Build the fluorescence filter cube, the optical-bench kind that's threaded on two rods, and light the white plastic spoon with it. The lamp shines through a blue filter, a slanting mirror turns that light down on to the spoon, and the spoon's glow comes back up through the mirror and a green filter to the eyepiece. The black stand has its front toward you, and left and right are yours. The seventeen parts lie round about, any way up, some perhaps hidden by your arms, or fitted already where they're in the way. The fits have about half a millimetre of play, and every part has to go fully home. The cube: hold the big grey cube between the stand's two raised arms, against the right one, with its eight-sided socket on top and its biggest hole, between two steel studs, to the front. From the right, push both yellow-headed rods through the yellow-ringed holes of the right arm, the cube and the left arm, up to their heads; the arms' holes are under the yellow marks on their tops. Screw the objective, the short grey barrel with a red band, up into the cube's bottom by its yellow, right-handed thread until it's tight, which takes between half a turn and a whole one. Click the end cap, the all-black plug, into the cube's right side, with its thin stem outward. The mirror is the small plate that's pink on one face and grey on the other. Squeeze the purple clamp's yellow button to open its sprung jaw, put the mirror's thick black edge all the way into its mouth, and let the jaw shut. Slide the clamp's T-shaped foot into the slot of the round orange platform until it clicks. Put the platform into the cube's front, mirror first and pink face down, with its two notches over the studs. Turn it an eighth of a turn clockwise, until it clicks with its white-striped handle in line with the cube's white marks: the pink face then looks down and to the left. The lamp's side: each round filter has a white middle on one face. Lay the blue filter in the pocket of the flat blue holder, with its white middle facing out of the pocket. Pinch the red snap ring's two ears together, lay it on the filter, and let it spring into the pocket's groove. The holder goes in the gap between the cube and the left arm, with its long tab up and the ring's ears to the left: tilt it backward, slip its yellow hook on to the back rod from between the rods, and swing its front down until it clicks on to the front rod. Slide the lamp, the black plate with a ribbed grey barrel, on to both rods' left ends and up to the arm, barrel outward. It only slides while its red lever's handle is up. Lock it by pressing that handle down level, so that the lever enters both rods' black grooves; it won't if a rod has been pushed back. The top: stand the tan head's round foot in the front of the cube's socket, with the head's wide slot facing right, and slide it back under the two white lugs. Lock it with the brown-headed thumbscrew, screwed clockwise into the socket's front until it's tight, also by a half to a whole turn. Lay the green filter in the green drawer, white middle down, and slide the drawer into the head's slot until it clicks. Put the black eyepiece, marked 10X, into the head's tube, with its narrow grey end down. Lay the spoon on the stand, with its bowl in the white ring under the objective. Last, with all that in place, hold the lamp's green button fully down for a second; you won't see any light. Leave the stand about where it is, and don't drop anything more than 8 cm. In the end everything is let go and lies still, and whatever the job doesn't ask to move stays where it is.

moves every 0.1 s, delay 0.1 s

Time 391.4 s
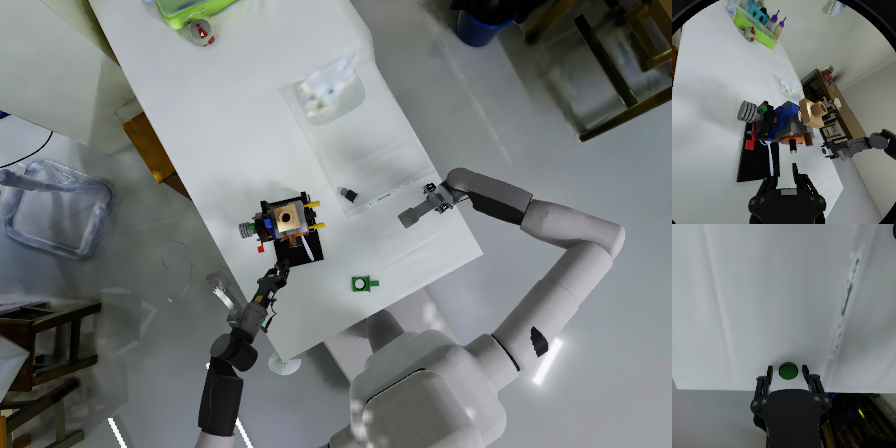C587 R577826287500600500448500585048e642727253 L468786241535557574576437513026e436728115

R500500501500500500460
R501500501500500500466
R501500500500500500466
R501500500500500500466
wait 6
L497502497500499501500e501498497
L490508491500497502500e502493492
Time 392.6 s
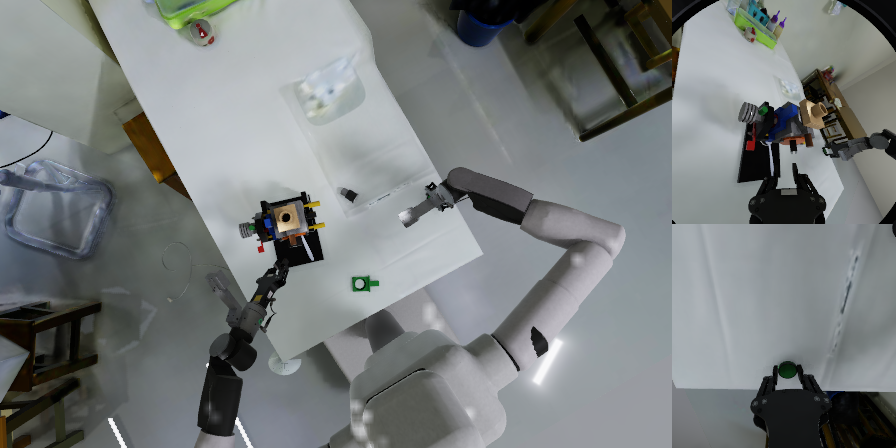C587 R578826287500600500448500585035e642727253 L468786242535558574577437513026e436728114

L482517482500494505500e504485485
L475524472499491507500e506478480
L473526461498491509500e508470478
L472525453499492511500e509463478
L474520448499493512500e511458481
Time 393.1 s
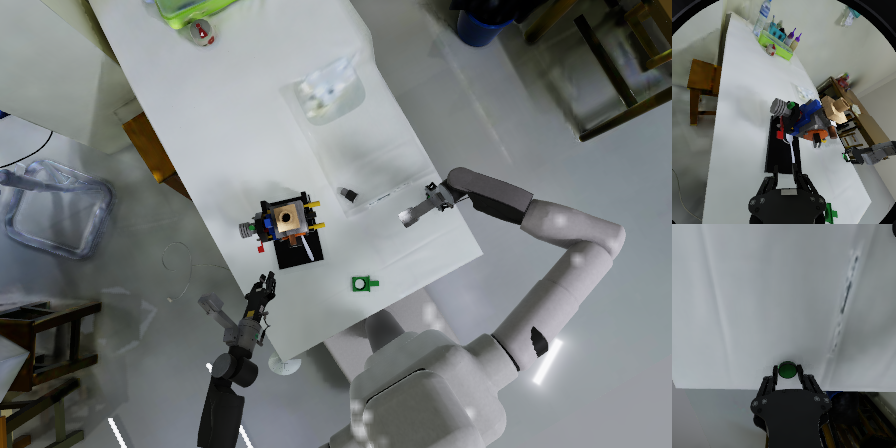C587 R578826287500600500448500585035e642727253 L455794230517560578582447523026e438718107

L478513447499495513500e511454486
L486507447499497513500e511451493
L494502449499500511500e510451500
L501496454500502510500e510454505
L504493461500503508500e509459509
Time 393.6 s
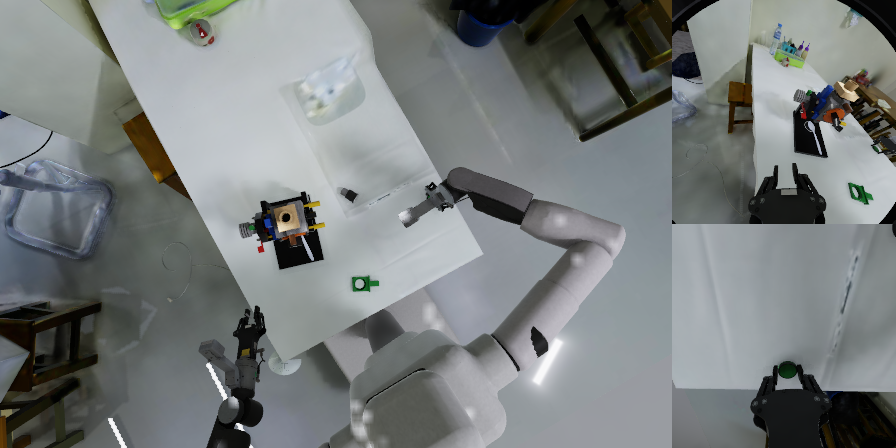C587 R578826287500600500448500585035e642727253 L446795207498559581590467527026e443696102

L508493469499503506500e507466511
L507493477499503504500e505475510
L506496486499502502500e503485507
L503499493e501494503
L502501498
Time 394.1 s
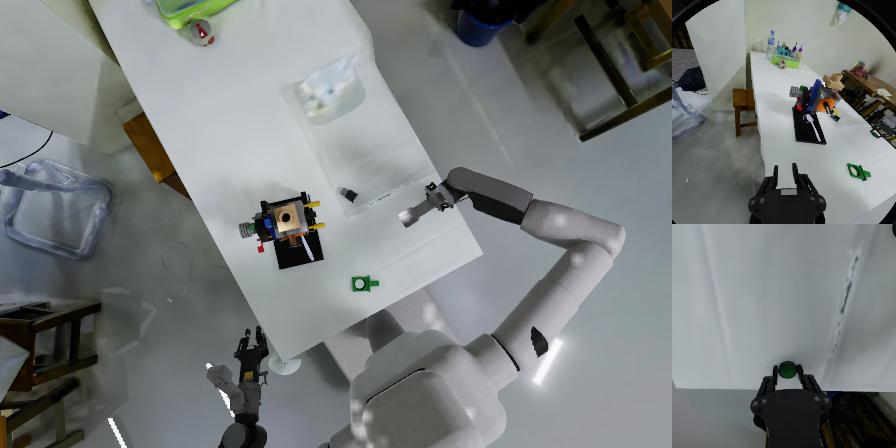C587 R578826287500600500448500585035e642727253 L448792196496558581594475523026e446683106

L501501499
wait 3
R497480497500497500490
R494460494500494500490
R485468491501487501490
R480488486502482501490
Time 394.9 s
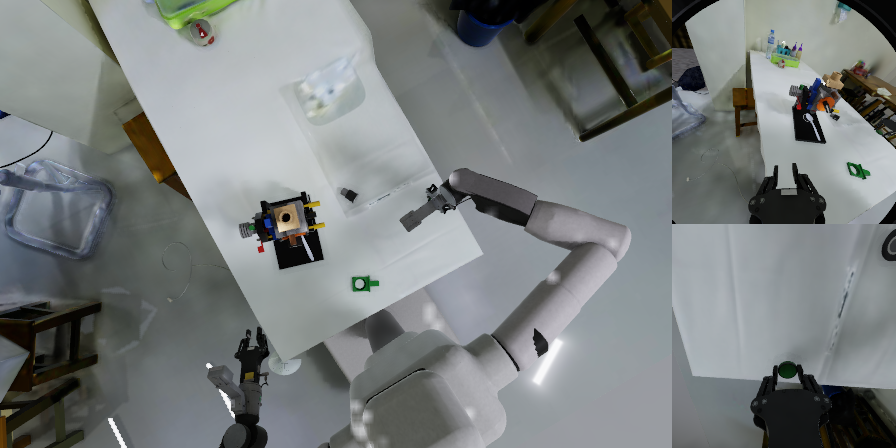C587 R576818285501600499442501581035e643725252 L448792195496559581594475523026e447682106

R479499478500480500490
R479499477500480501490
R478499478500480501490
R479499478500480500490
R478499478500479500490
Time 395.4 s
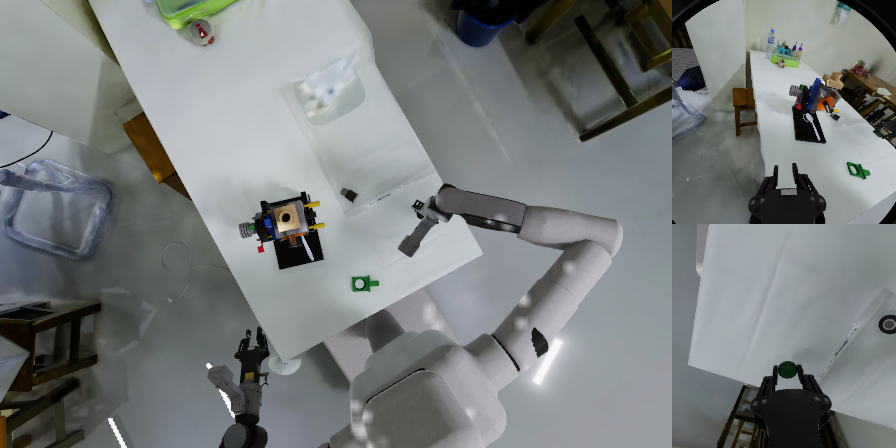C587 R567817274501600500417500556035e641727254 L448792195496559581594475523026e447682106

R478499478500479501490e487501511
R478499478500480501490e485500512
R479497480501480500490
R478497479500480500490
R478499478500479501490
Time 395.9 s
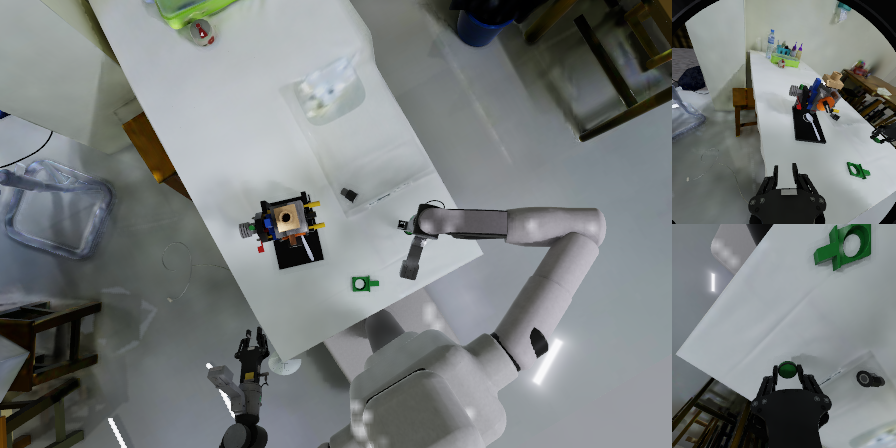C587 R557817263501600500403501523035e634729259 L448792195496559581594475523026e447682106

R478499479500479501490
R479499478500480500490e477498515
R478499478500480500490e474494516
R478497481501479501490
R478497481501479501490
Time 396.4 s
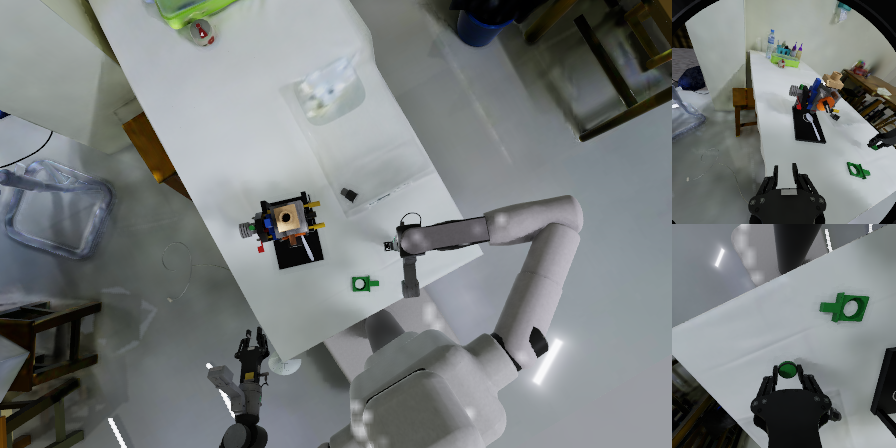C587 R547817251501600499401501487035e623731265 L448792195496559581594475523026e447682106

R479499479501480500490
R478499478500480501490e466491514
R479499478500479501490e464486514
R480497483502479500490
R478498482502479500490
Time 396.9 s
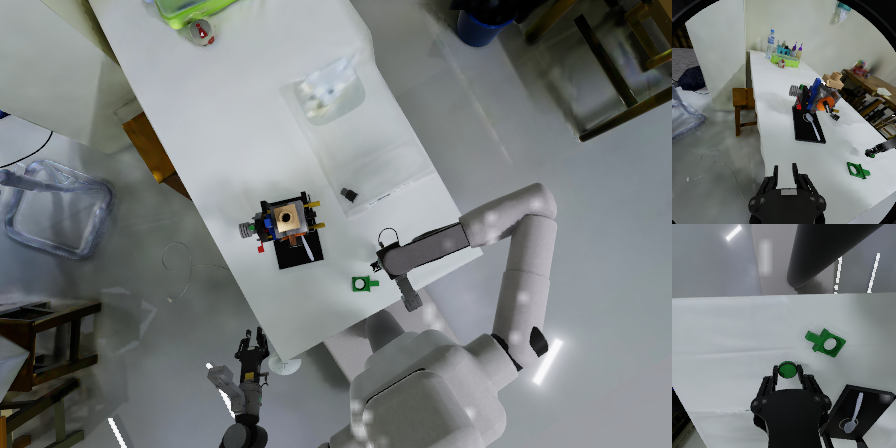C587 R538817240500600499412500452035e609729271 L448792195496559581594475523026e447682106

R478499481501479500490
R479499480501480501490e458484507
R486499489501489501490e469477506
R488498494502489500490
R486499492501487500490
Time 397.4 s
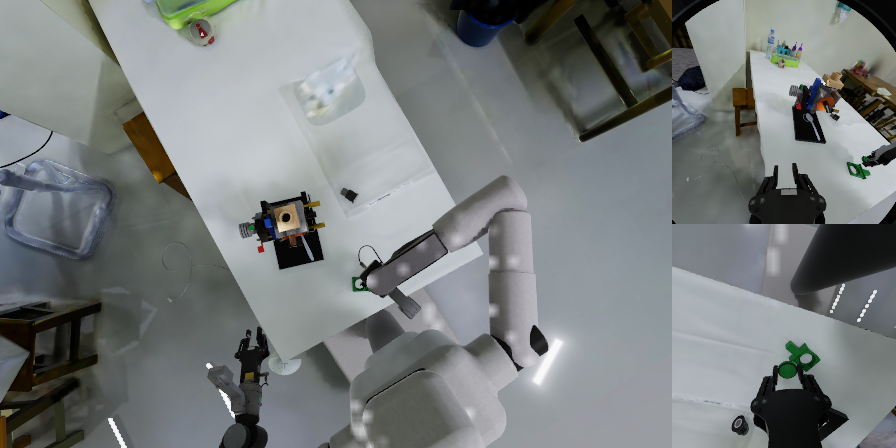C587 R530817230500600499431499428035e592725274 L448792195496559581594475523026e447682106

R486499488501487501490e470483500
R491499495501493501490e476477500
R493498499502494500490
R492499498502494500490
R492499495501494500490e481485497
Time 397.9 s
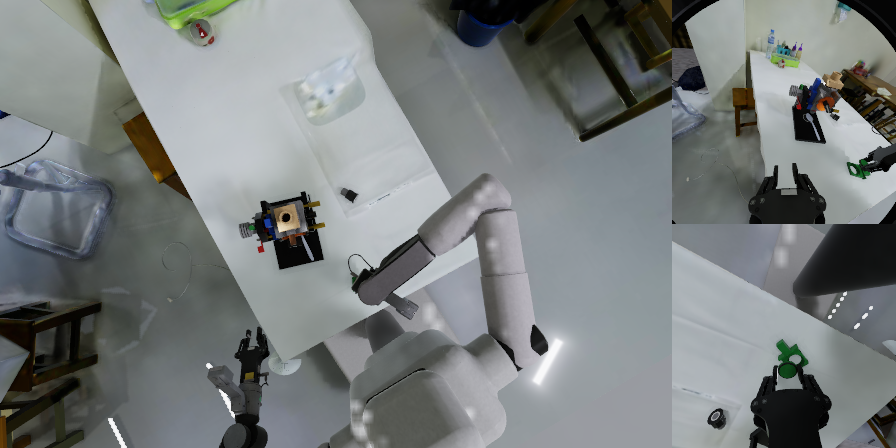C587 R525817226500600499444499417035e582719273 L448792195496559581594475523026e447682106

R493499497501495500490e481481497
R493499500502495501490
R493499498501495501490
R493499496500494500490
R494499498501496500490e487487496
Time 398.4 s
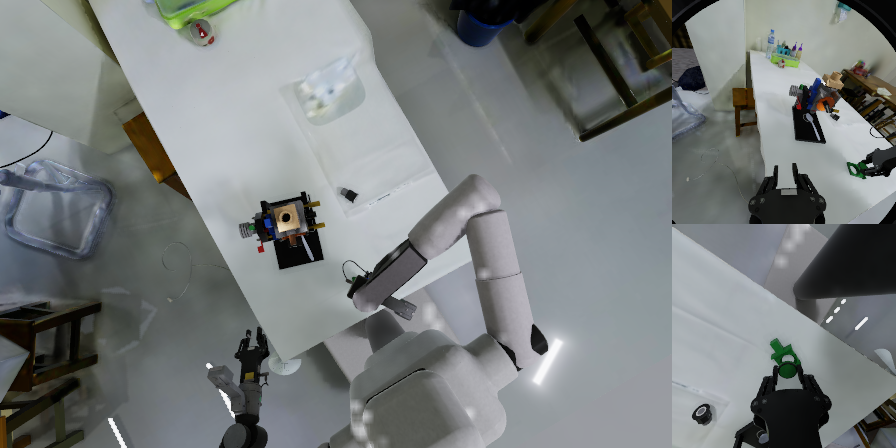C587 R523817223500600499452500412035e575715272 L448792195496559581594475523026e447682106

R495499501e490487497
R498499504
R498499503
R498499502
R498499502
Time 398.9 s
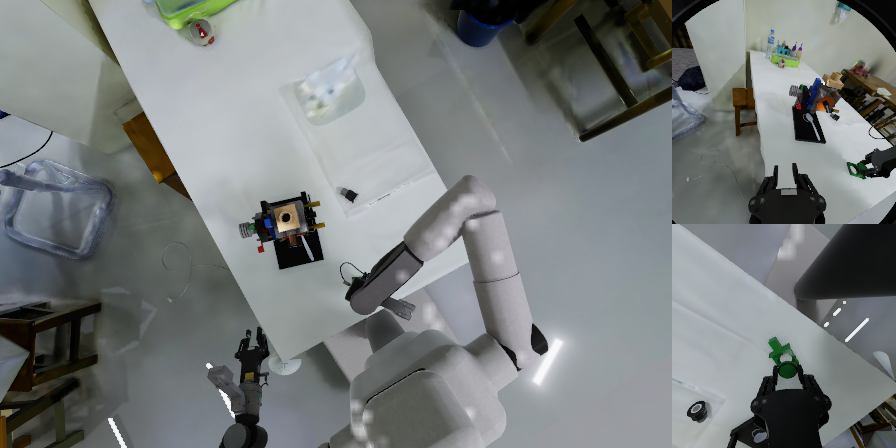C587 R522817222500600500454500411035e572713272 L448792195496559581594475523026e447682106

R498499501
R498499501
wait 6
R500503501
R500506501
R501508500
R502509498
R502509499e495498498
R502509499e494498498
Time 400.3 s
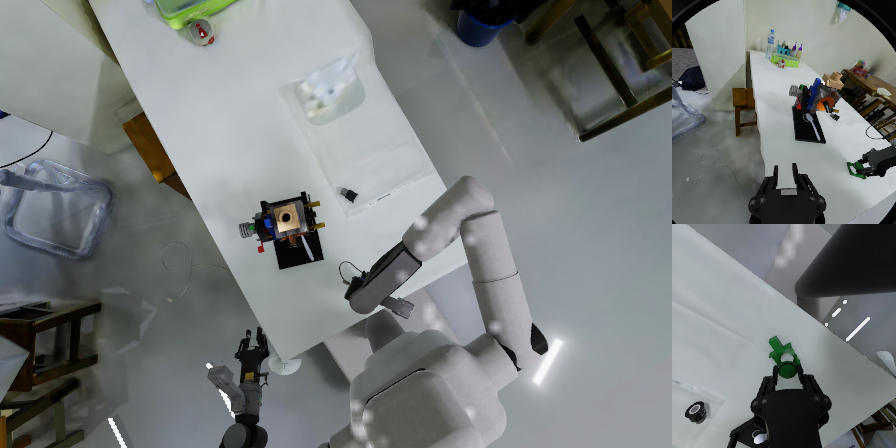C587 R521820223500600500454500411035e571713271 L448792195496559581594475523026e447682106

R501508501
R500507501
R501508499
R502509498
R502506498
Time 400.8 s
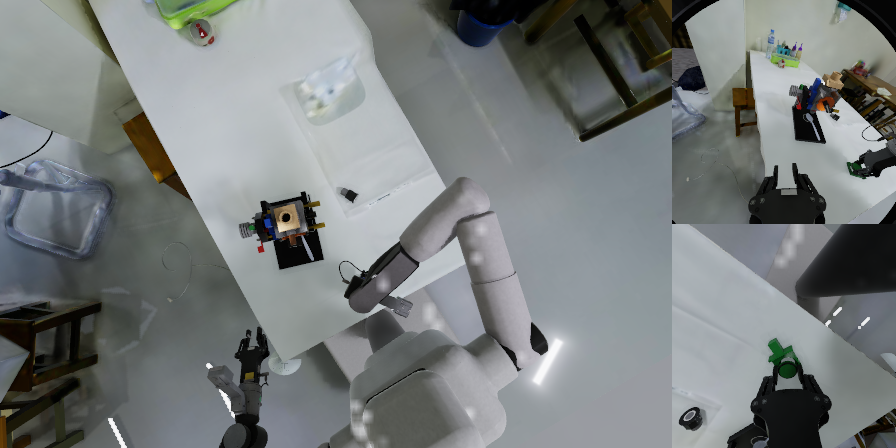C587 R521823224500600501454501411035e569714271 L448792195496559581594475523026e447682106

R502503498
R501502499
R501502499
R501501499
R502501499
R502501499
R502501499
R501501499
R501501499
R502501499
R502501499
R501501499
R501501499
R502501499
R502501499
R501501499
R501501499
R502501499
R502501499
R501501499
R501501499
R502501499
R502501499
R501501499
R501501499
R501500499
R500499500
R501499499
R501500499
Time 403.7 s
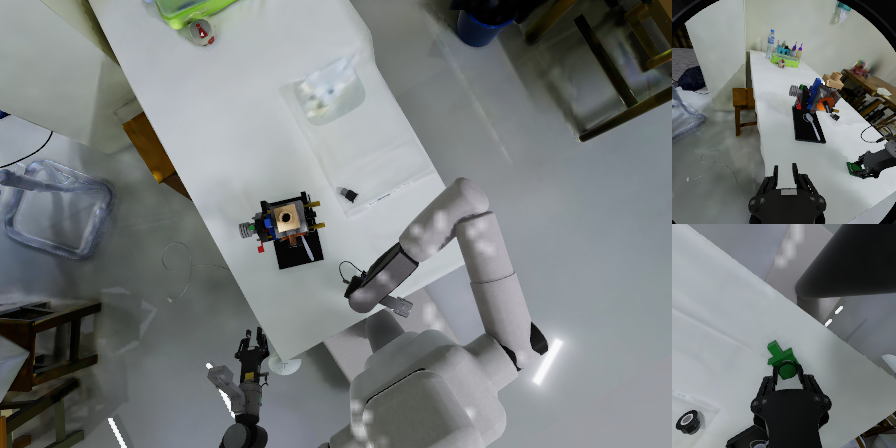C587 R522824223500600500454500411035e569714271 L448792195496559581594475523026e447682106

hold
hold
R501501499
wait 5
R501501499500500500514
R501501500500500500508
R501501499500500500506
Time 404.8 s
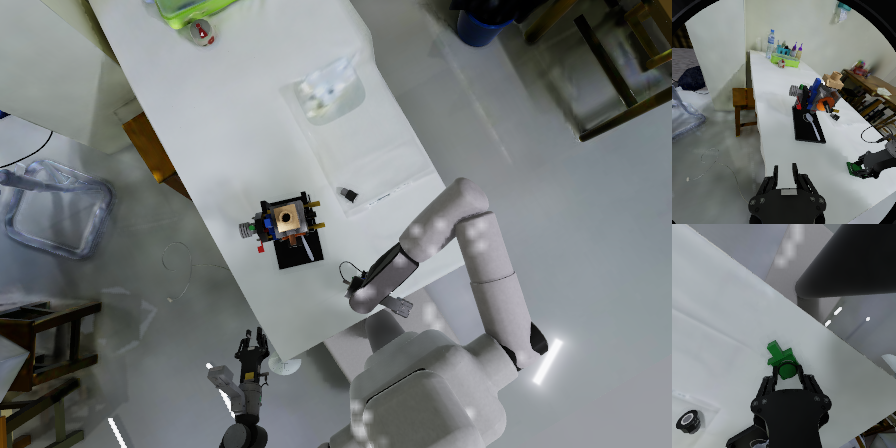C587 R522824223500600501454501411039e569714271 L448792195496559581594475523026e447682106

hold
hold
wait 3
R508481503498503500500
R514461506496505501500
R518465515496509503500
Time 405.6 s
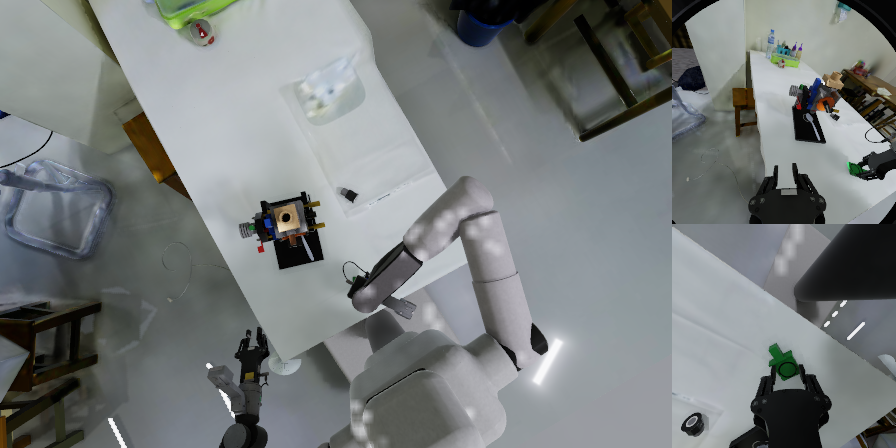C587 R525820223501600498452498413042e574713272 L448792195496559581594475523026e447682106

R524479519495512503500
R527488517494512502500
R522491513492514502500
R519493511491517502500
R514496508491518502490
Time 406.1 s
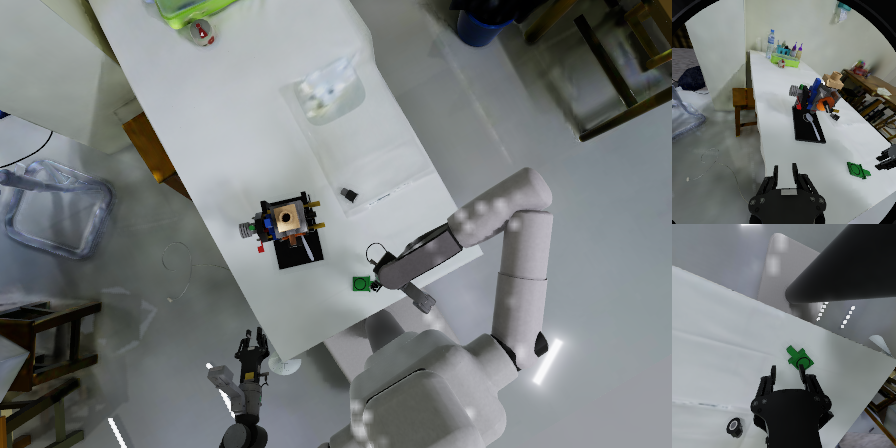C587 R536811229495599487435487426042e598707274 L448792195496559581594475523026e447682106

R509498504490518503490
R504500501490518503494
R503502500490518502500
R502503499490518502500e529514491
R502503500490518503500e529514489
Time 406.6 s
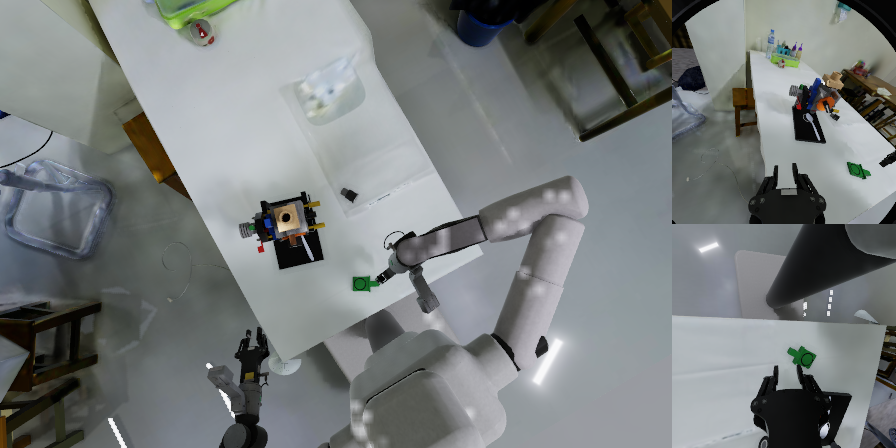C587 R540811229485595472416473453033e616710270 L448792195496559581594475523026e447682106

R500503499490518503500
R501503499490518502500
R502503499490518502500
R502503500490518502500
R502503500490518502500
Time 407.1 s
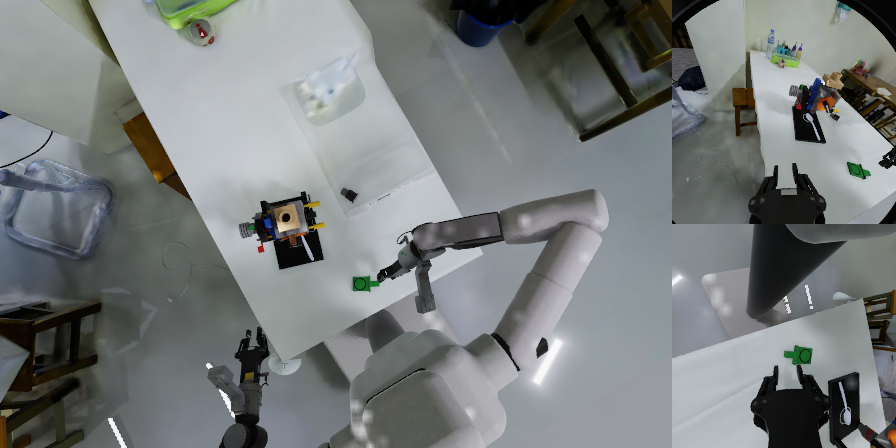C587 R540812228470588462408463487033e629714265 L448792195496559581594475523026e447682106

R502504500490518502500
R502504499490518502500
R503504499490518502500e520508484
R503503499490518502500e519507484
R502503500490518502500
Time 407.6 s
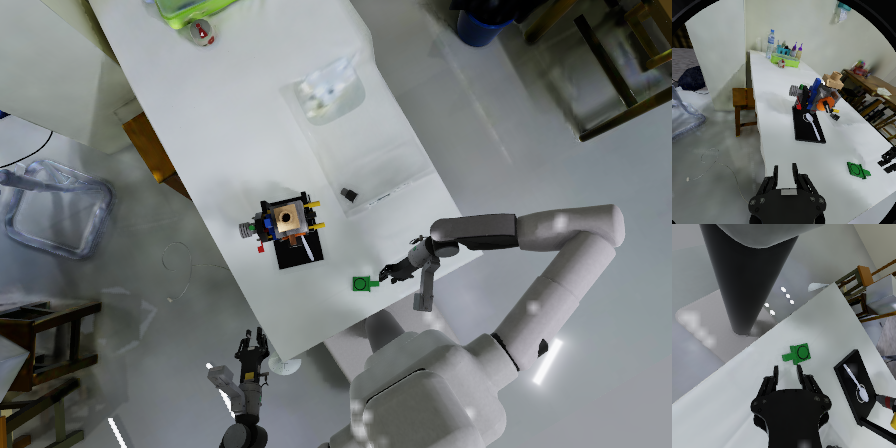C587 R541813227454579459411460523033e638717258 L448792195496559581594475523026e447682106

R502504500490518502500
R503505500490518501500
R504504499490518501500
R503504499490517502500
R503504499490517502500
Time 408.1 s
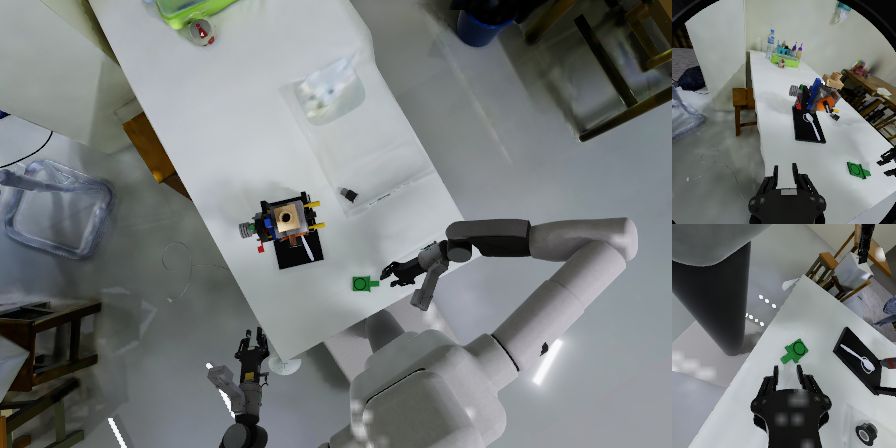C587 R541814226438569463426464556033e645718252 L448792195496559581594475523026e447682106

R504504499490517502500
R504504498490517502500
R504505498489517501500
R503505498489517501500
R503504498490517502500
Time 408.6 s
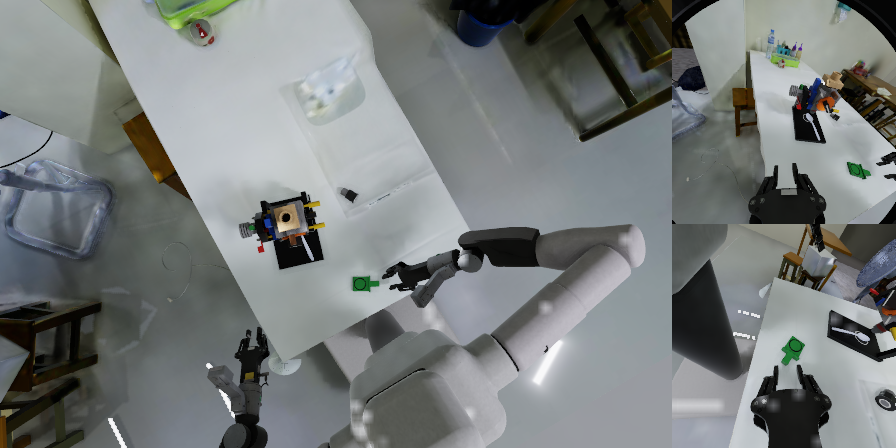C587 R541815225425560472449475582033e647719249 L448792195496559581594475523026e447682106

R504504497490517502500
R504505498490517501500
R504505497490517501500e502507497
R503504496490517502500e501509498
R504505495489517502500
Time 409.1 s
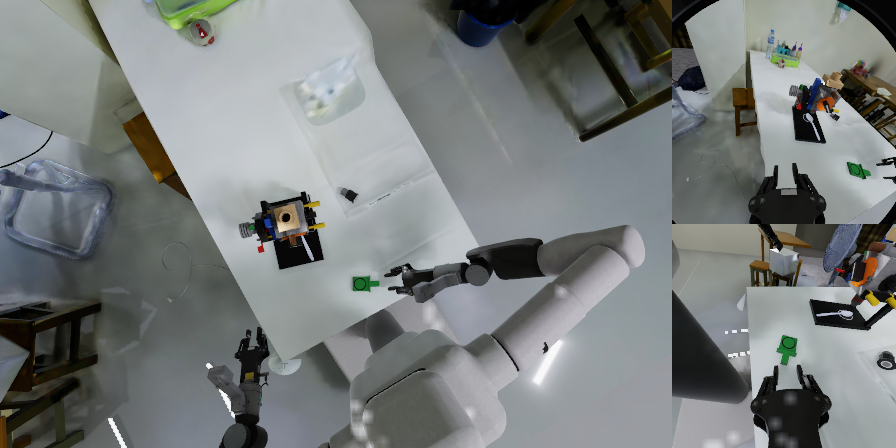C587 R542817225416553488479489597033e648720248 L448792195496559581594475523026e447682106

R504505494489516502500
R502503496493509501500
R502503496497502500500
hold
hold
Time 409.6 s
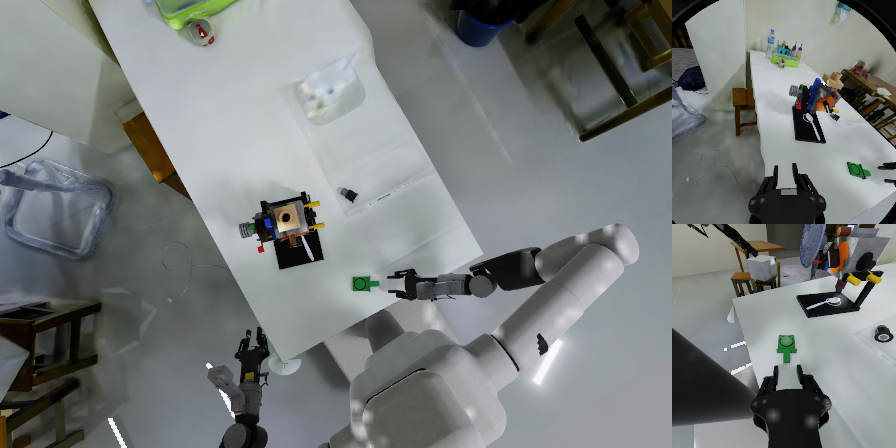C587 R543818223414550496496501600033e646724249 L448792195496559581594475523026e447682106

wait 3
R490505501501501500500
R483510500
R481509497500501500500
R485508498
R489505498
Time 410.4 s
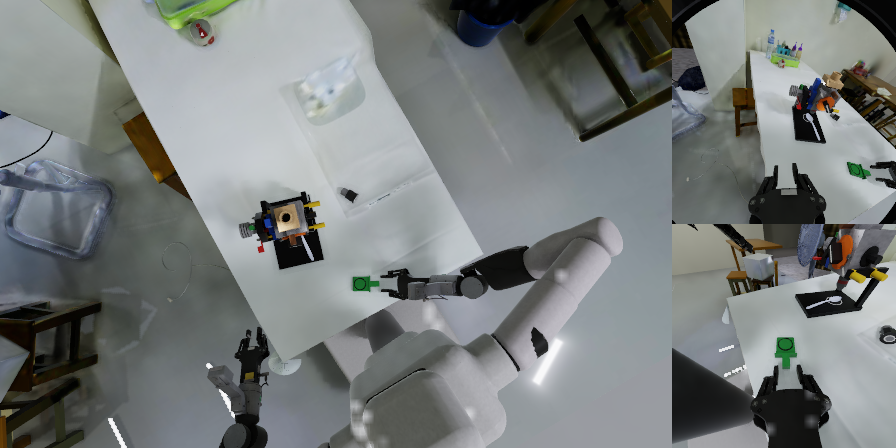C587 R538821224414551499498500600033e642729253 L448792195496559581594475523026e447682106

R492505500
R493504500
R493504500
R493504500
R493504501e497508499
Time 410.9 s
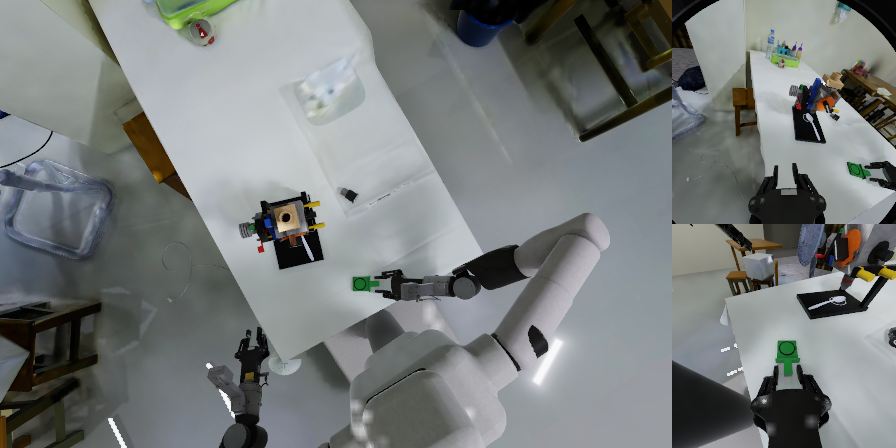C587 R534824223414550498498500600033e638733255 L448792195496559581594475523026e447682106

R493504501e498507499
R495503500
R498501499500500500468
R499500501500501500468
R500500501500501500480
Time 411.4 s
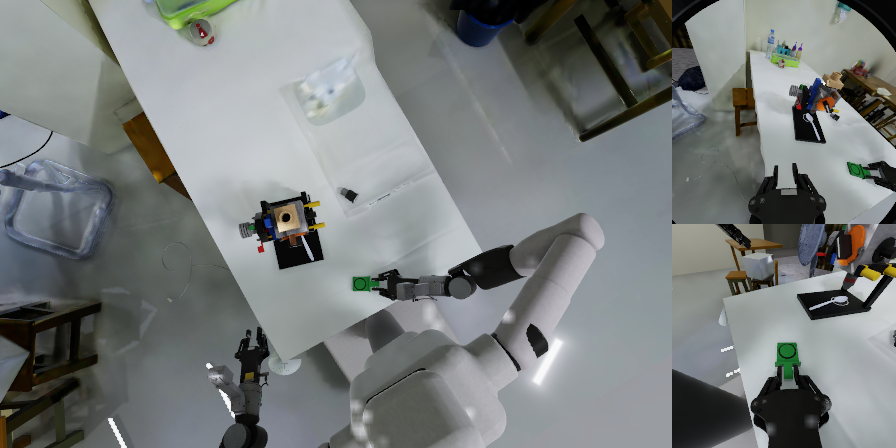C587 R532825223414550499498500600018e637735255 L448792195496559581594475523026e447682106

R500500500500500500486
R500500500500500500486
R500500500500500500486
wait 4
R499480502
R497461504
R491453517500499501490
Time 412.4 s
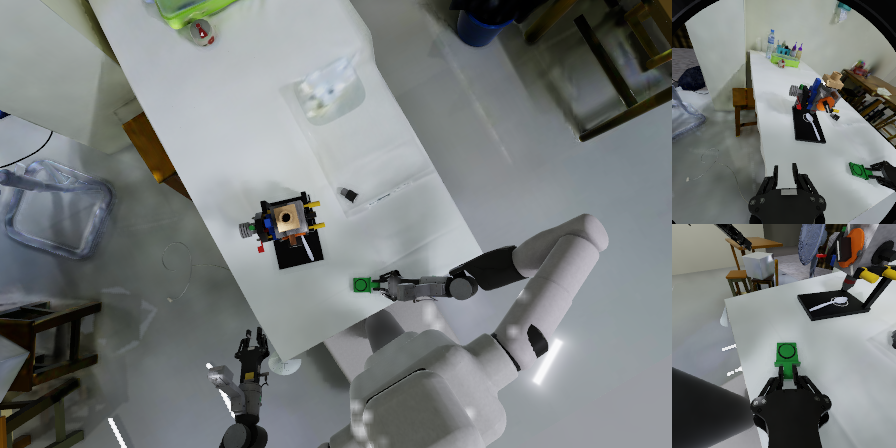C587 R532821223414551498498501600015e639732254 L448792195496559581594475523026e447682106

R487456527501498501490
R484458535502498502490
R483458534502498502490
R483459535503498501490
R483458533502497502490
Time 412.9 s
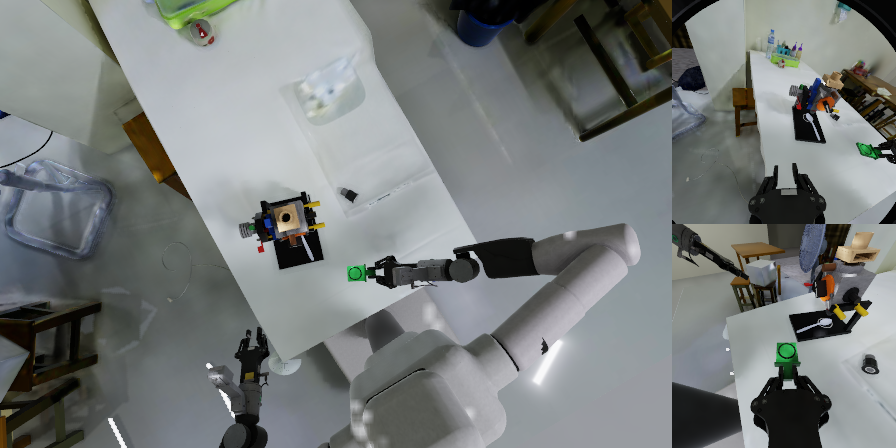C587 R526801234415552494494502600016e647720249 L448792195496559581594475523026e447682106

R482458533502497502490
R481460534502498501490
R480462535503497502490
R478464536503497502490
R478470533502497501490
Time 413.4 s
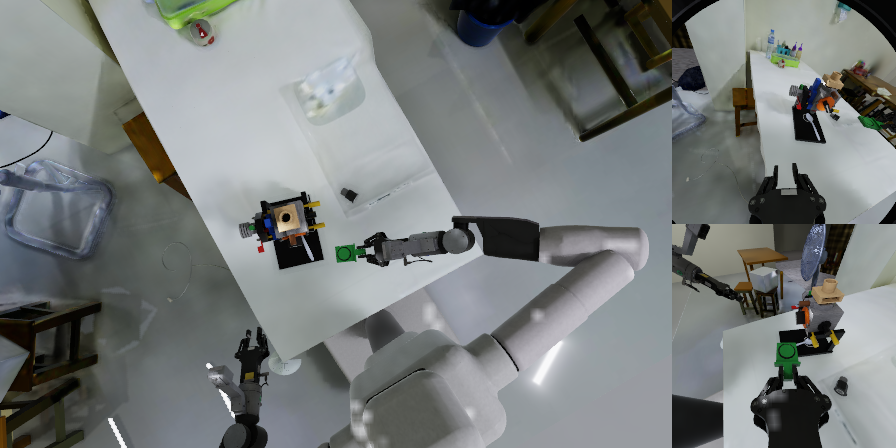C587 R518784249415551489488502599016e648717249 L448792195496559581594475523026e447682106

R478474530502497501490
R482481525502497501490
R482485526501497501490
R481488527501497501490
R481488526
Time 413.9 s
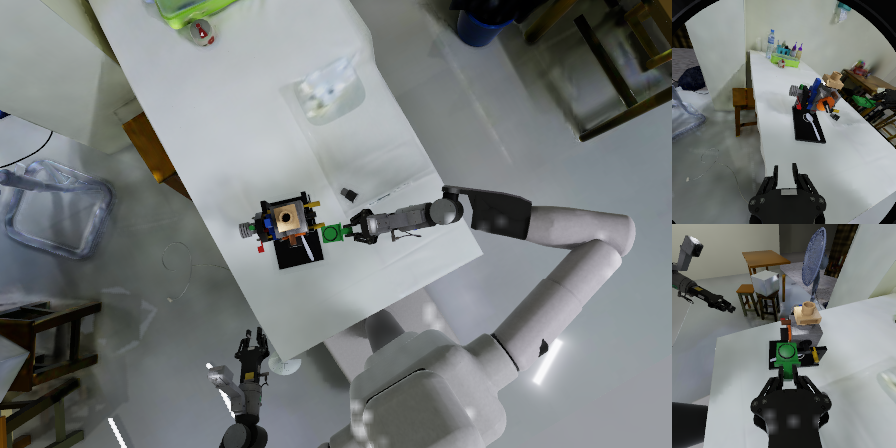C587 R509775262415551485483501599016e641718255 L448792195496559581594475523026e447682106

R488492515
R491495512500498500490
R491497512
R490495515e490506507
R492496511501499501490e492506505
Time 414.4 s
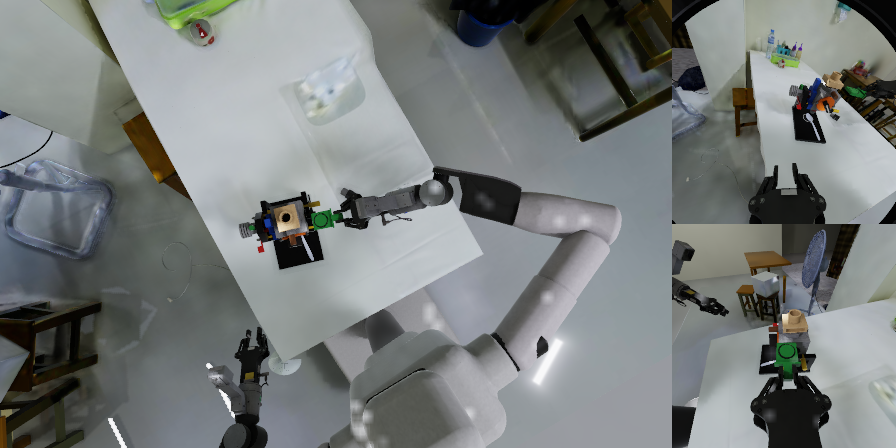C587 R503772270416551483480501598016e635719261 L448792195496559581594475523026e447682106

R493498508
R495499506
R495498505500499500490
R495498506
R494497507
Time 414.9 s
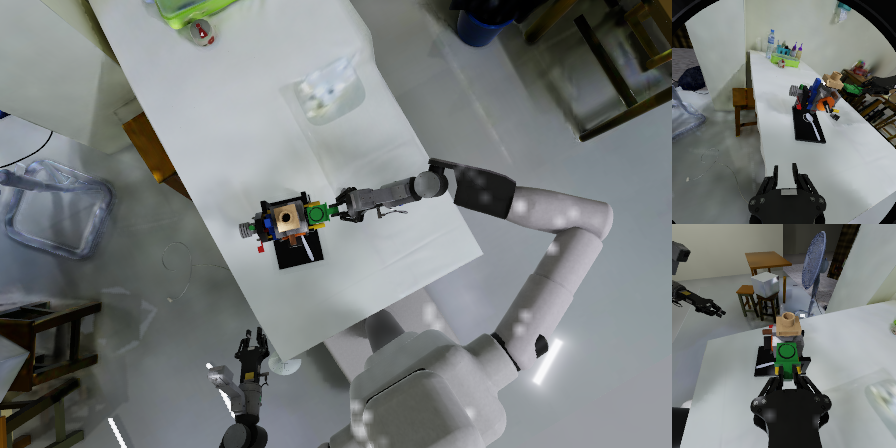C587 R501772274416551482479500598016e632720263 L448792195496559581594475523026e447682106

R496497505500499501490
R498497502
R499497502
R499497501
R499497500
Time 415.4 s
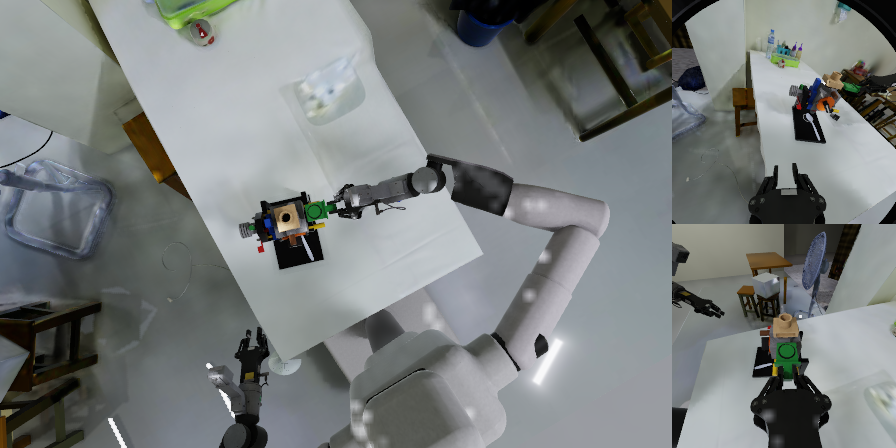C587 R500772276416550481478501598016e630720263 L448792195496559581594475523026e447682106

R499497500
R499497500
R499497500
R499497500
R499497500
R499498500
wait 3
R496499500
R494499499
R493500499500499500490
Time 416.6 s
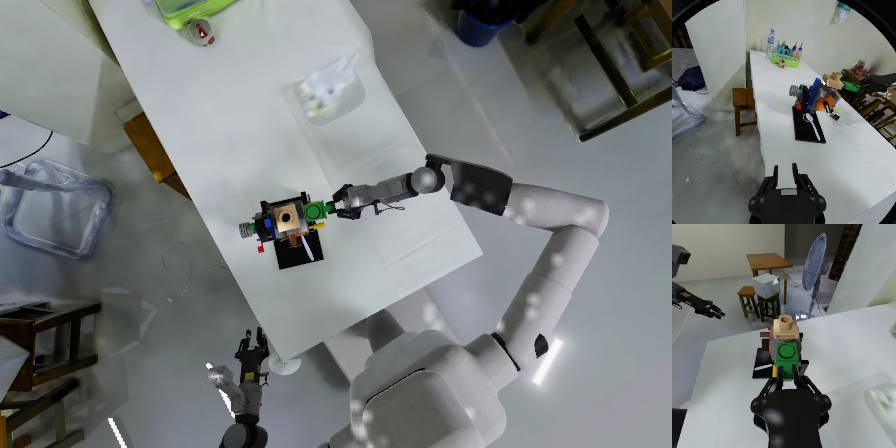C587 R499771275416550481478500598016e630720264 L448792195496559581594475523026e447682106

R493500500
R492500499
R492500499500499501490
R493500500
R494501500
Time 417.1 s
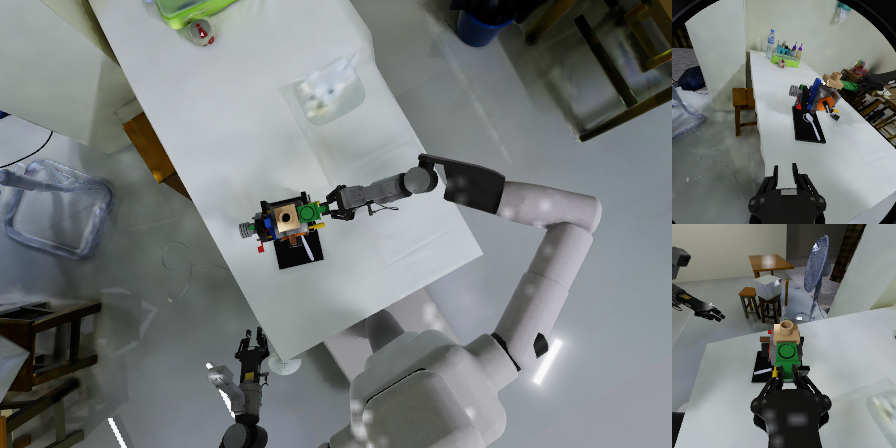C587 R495771275415549479476500597016e626721266 L448792195496559581594475523026e447682106

R494501499
R494501499
R493501499
R493501499
R493500498
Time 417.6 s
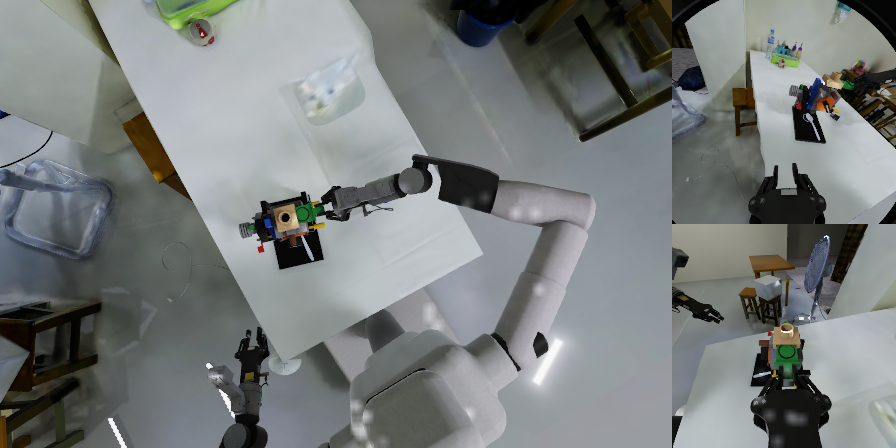C587 R492771274415549479476500597016e624721267 L448792195496559581594475523026e447682106

R493500498
R492500498
R492500499
R492500499
R492500498
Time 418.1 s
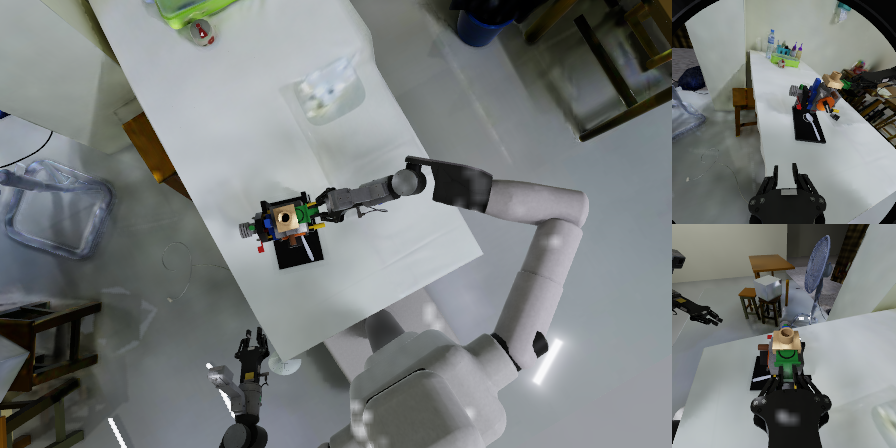C587 R488771273416549479476500597016e621722268 L448792195496559581594475523026e447682106

R492500498
R492500498
R492500498
R492500498
R492500499
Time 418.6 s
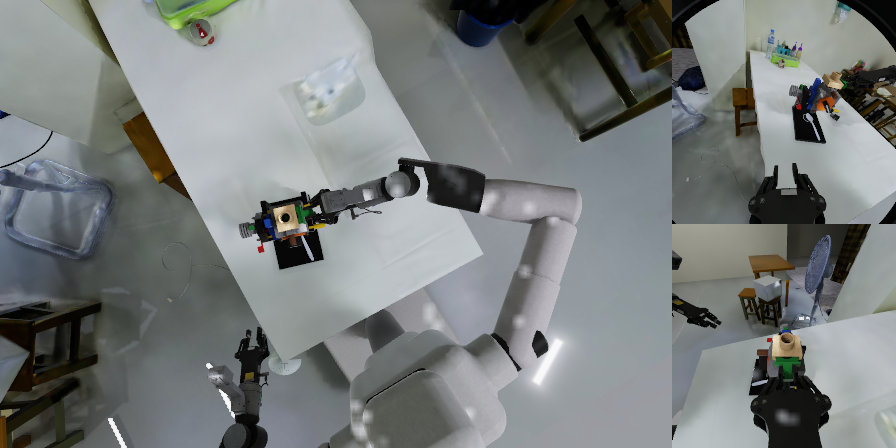C587 R485771272416549479476500597016e618722269 L448792195496559581594475523026e447682106

R492500498
R492500498
R495500499
hold
R500500500
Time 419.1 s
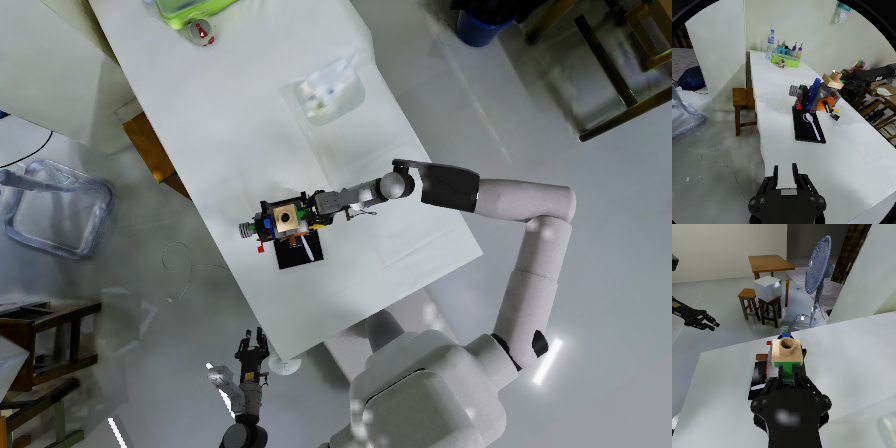C587 R482771271416549479476500597016e616723270 L448792195496559581594475523026e447682106

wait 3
R500500500500500500514
R500500500500500500512
R500500500500500500510
hold
R513495503
R527489507500501499500
